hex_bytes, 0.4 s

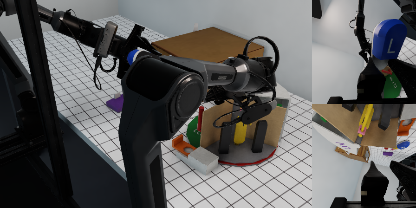R 166 409 718, -13 59 80, -90 27 -34, 43. L -11 343 743, 79 11 -60, -35 88 -31, 42. Camera 626, 0 53 85, 100 0 0

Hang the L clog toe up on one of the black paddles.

5E89CB7607F76674CE734800800800800800800AF9
